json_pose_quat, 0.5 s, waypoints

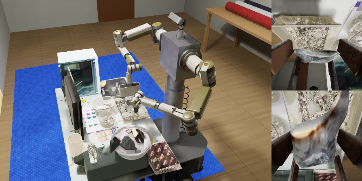R 390 23 141, 1 3 -100, -100 3 0, 75. L 393 83 139, 0 -57 -82, 100 1 0, 83. Camera 866 1474 1308, -28 -78 -56, -94 34 0
{"right": {"position": [0.390, 0.023, 0.141], "rotation": [0.012, -0.698, 0.716, 0.008], "gripper": 0.075}, "left": {"position": [0.393, 0.083, 0.139], "rotation": [0.211, 0.672, 0.677, -0.212], "gripper": 0.083}}

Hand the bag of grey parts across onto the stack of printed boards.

{"right": {"rotation": [0.014, -0.700, 0.714, 0.011], "gripper": 0.068}, "left": {"position": [0.392, 0.068, 0.139], "rotation": [0.213, 0.672, 0.676, -0.217], "gripper": 0.066}}
